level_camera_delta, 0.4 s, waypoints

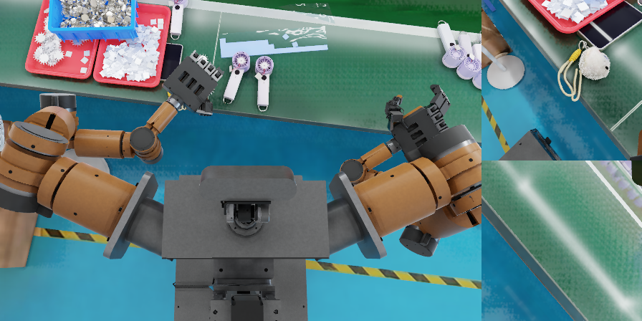R 578 1219 500, 1 61 79, -100 3 -1, 91, tips -95 -65 156, -133 -160 151, -109 -180 149, -37 -91 43, -19 -109 35. L -106 1254 551, -7 98 16, 4 -16 99, 39, tips -93 74 148, -106 126 144, -71 131 147, -37 90 43, -18 109 35. Camera 1358, 1 97 23, 100 -1 0

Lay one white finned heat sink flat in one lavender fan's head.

R500500500500500500499t500500500i500500500m500501500r500500500l500500500 L609468599515497494498t500500500i500500500m500500500r500500499l500500499
